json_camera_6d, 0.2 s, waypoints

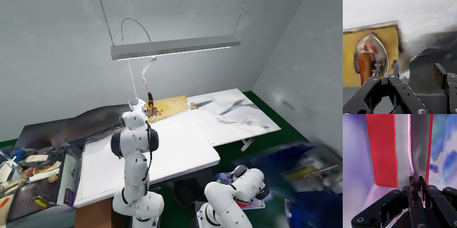R 726 787 1414, 0 68 74, -4 -74 67, 9. L -307 12 1253, -13 29 95, -97 18 -19, 55. Camera 1908, 2 -67 -74
{"right": {"position": [0.726, 0.787, 1.414], "rotation": [-0.999, 0.033, -0.030, -0.045, -0.737, 0.675], "gripper": 0.009}, "left": {"position": [-0.307, 0.012, 1.253], "rotation": [0.224, 0.939, -0.261, -0.966, 0.177, -0.190], "gripper": 0.055}}

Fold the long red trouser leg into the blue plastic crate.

{"right": {"position": [0.725, 0.789, 1.415], "rotation": [-0.999, 0.036, -0.032, -0.048, -0.736, 0.675], "gripper": 0.000}, "left": {"position": [-0.307, 0.012, 1.253], "rotation": [0.225, 0.939, -0.262, -0.965, 0.178, -0.191], "gripper": 0.055}}
